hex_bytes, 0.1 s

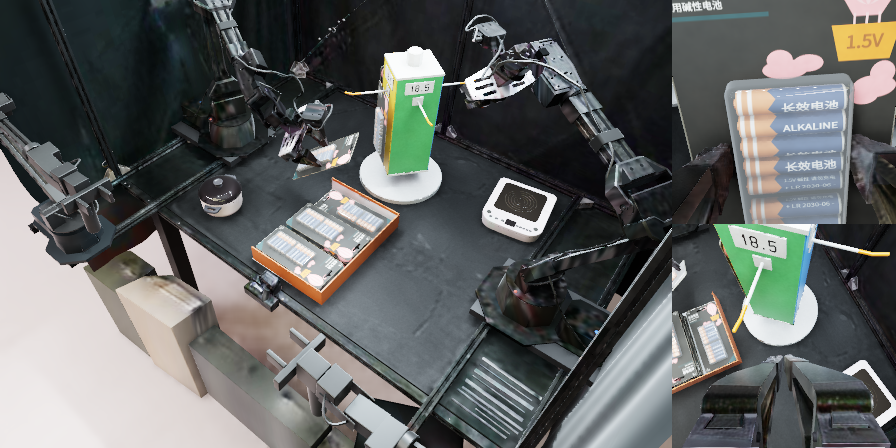R 287 608 918, -27 80 53, 89 1 45, 0. L -36 794 985, 66 75 -1, -29 24 -93, 50. Camera 963, 0 73 69, 100 0 0

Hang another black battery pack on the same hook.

800800800800800800FFF7F27BD7CC85D8B078C565
